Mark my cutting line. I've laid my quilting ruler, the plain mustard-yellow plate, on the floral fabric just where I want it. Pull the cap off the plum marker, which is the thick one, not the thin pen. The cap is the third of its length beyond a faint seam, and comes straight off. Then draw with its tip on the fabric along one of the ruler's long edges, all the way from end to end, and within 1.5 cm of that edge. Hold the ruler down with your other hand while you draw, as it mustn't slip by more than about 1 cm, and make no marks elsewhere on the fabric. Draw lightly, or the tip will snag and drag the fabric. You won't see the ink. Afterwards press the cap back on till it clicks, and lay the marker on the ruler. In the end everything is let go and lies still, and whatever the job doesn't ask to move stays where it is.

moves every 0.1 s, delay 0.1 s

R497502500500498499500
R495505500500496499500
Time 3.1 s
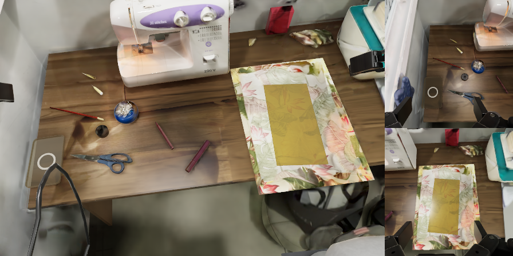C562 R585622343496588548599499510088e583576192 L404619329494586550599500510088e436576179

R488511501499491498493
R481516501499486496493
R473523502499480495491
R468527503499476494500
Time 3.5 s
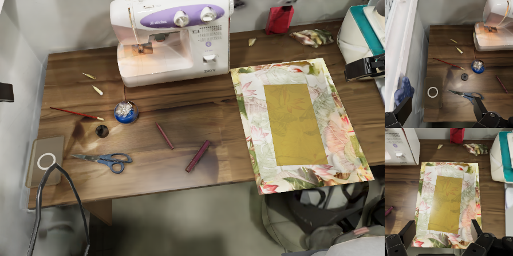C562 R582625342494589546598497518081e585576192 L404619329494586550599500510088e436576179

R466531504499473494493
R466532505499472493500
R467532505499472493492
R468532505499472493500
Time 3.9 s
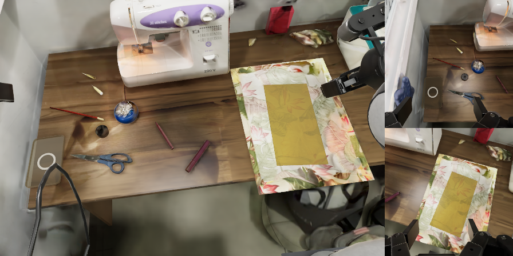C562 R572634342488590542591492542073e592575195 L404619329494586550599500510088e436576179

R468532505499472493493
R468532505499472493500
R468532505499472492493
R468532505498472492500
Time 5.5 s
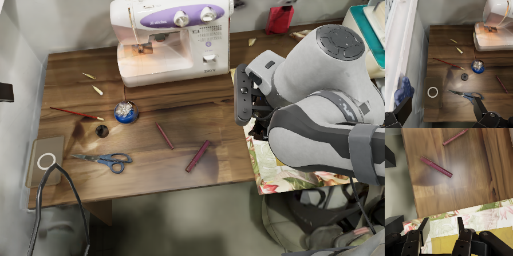C562 R533672340481597517502483599044e599551241 L404619329494586550599500510088e436576179

R466532513498473492494
R465532513498473492500
R464533513498473493493
R464533514498473493500
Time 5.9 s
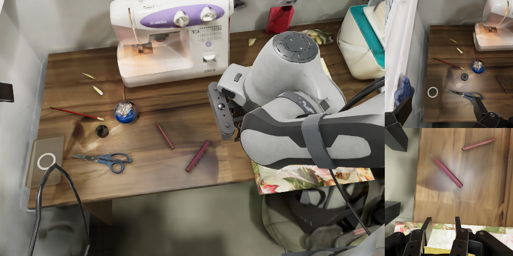C562 R523681340485598510474486595037e589549255 L404619329494586550599500510088e436576179

R464534513498474493493
R464534514499474493500
R464534514499474493493
R464535514499473493500
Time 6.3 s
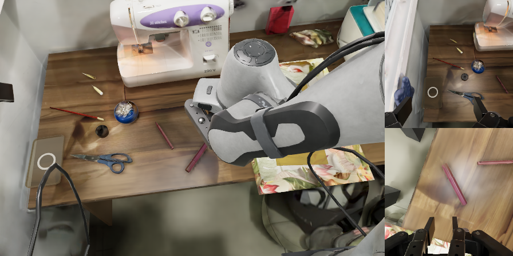C562 R514690340489599505449491585029e574549266 L404619329494586550599500510088e436576179

R468535513499475493500
R473533511499478494500
R478530510499482495500
R483526509499485497500
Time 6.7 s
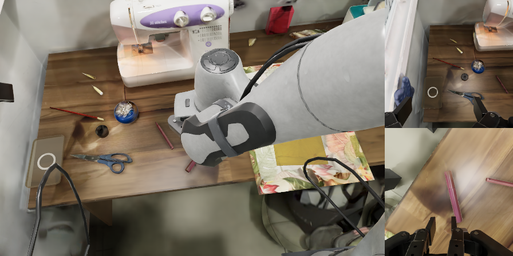C562 R507700341496600501429496571027e560552273 L404619329494586550599500510088e436576179

R487521508500488498500
R489516508500491499500
R491513507500493500500
R492510507500494500500
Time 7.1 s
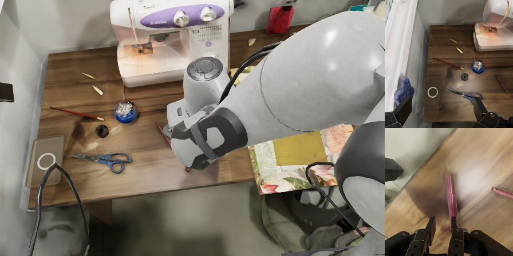C562 R505706342500600500421500562027e552556276 L404619329494586550599500510088e436576179

R493507506500496501500
R494507506500496501500
R494507506500496501500
R494508506500496501500
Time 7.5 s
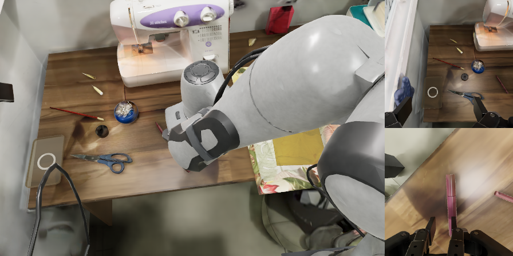C562 R504709342501600500419501558027e549557278 L404619329494586550599500510088e436576179

R494506506500497501500
R494504506
R494501506
R494500506
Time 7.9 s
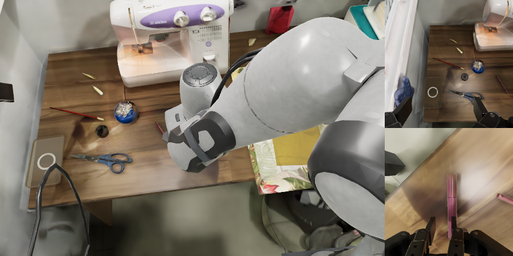C562 R504711342502600500417501556027e548558278 L404619329494586550599500510088e436576179

R494499506
R495499505
R497500503
hold
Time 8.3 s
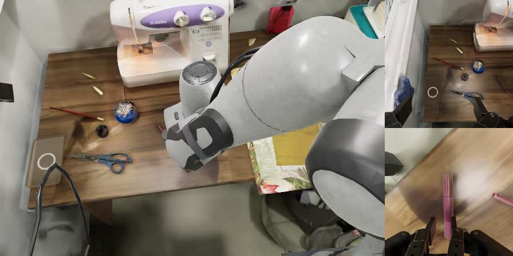C562 R503710343500600500417500556027e548558279 L404619329494586550599500510088e436576179

hold
hold
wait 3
R499502500500500500509
R498504499500501500509
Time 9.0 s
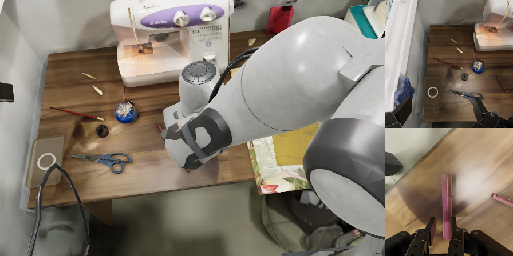C562 R502711343500600500417500555028e547559279 L404619329494586550599500510088e436576179

R496506499500501500507
R495508499
R495507500
R497508501
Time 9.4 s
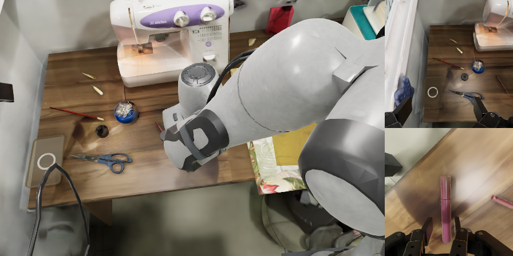C562 R501712343500600500417500556036e546559280 L404619329494586550599500510088e436576179

R498509501
R499508501
R500509501
R500509501
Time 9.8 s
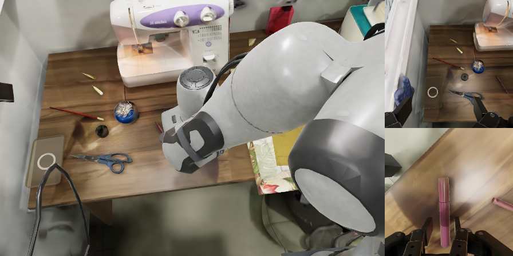C562 R501714343500600500417500556036e545560281 L404619329494586550599500510088e436576179

R500508501
R500509502
R499509502
R499508501
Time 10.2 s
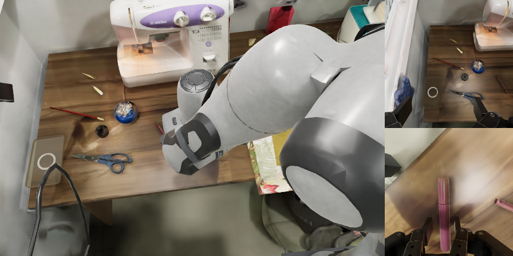C562 R501717343500600500417500556036e543562282 L404619329494586550599500510088e436576179

R499507501
R499506501
R500505501
R500505501
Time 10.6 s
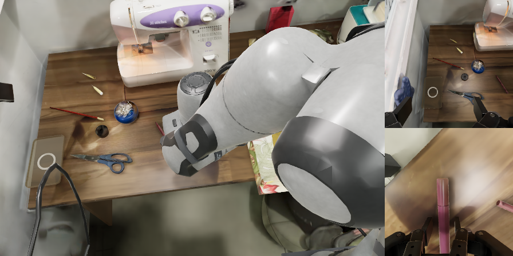C562 R501719343500600500417500556036e542563283 L404619329494586550599500510088e436576179

R500505501
R499506501
R499506501
R499506501
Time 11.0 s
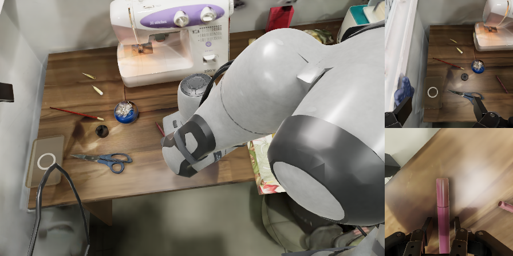C562 R501720343500600500417500556036e541564284 L404619329494586550599500510088e436576179

R500506501
R500508501
R500500500
hold
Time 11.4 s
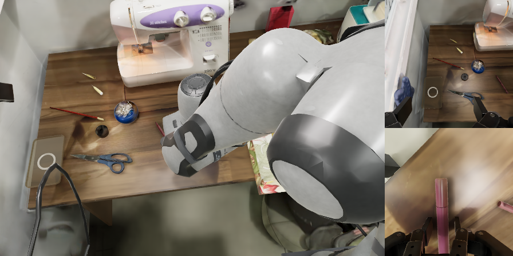C562 R501720343500600500417500556036e541564284 L404619329494586550599500510088e436576179

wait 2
R500499500
R500498500
R500498500
R500498500
R500498500500500500465
R501498499500500500465
R501498499500500500468
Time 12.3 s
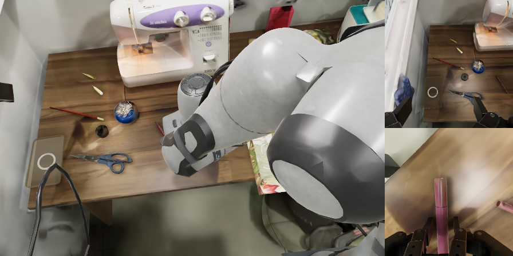C562 R500720343499600500417499556028e541564284 L404619329494586550599500510088e436576179

R501499499500500500477
R501499499500500500484
R501499499500500500484
R501499499500500500484
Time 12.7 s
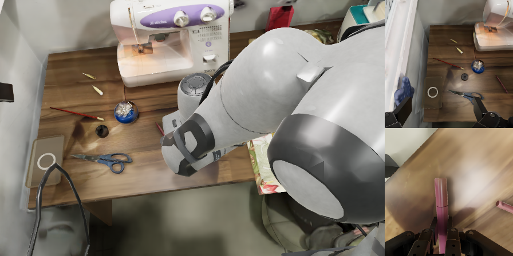C562 R500720343499600500417499556016e541564284 L404619329494586550599500510088e436576179

R501499499
R501499499
R501499499
R501499499
R501499499
R501499499
R501499499
R501499499
R501499499
R501499499
R501499499
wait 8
R500496500 L505502501
R500492500499501500490 L509504502499501498500
R500481500497505500490 L522509506498501496494
